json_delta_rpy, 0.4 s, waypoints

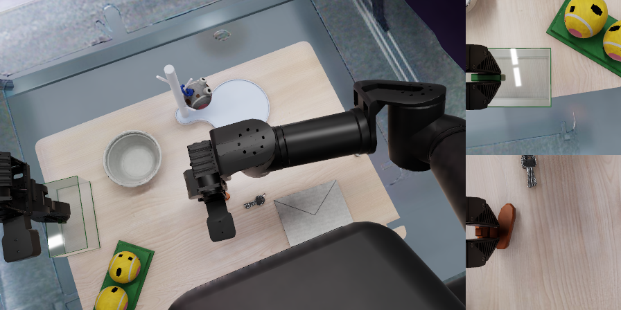R 289 10 50, 3 -1 -100, 14 99 0, 16. L 357 344 97, -6 1 -100, 14 99 0, 10. Camera 146 8 904, 23 -10 -97, -38 -92 0

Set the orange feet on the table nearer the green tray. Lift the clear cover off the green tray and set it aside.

{"right": {"position": {"x": -1.5, "y": 2.2, "z": -12.5}, "rotation": {"roll": 0.1, "pitch": -0.1, "yaw": 0.4}, "grip": 0.00}, "left": {"position": {"x": 2.1, "y": -1.4, "z": 1.9}, "rotation": {"roll": -0.2, "pitch": -0.2, "yaw": 0.0}, "grip": 0.00}}
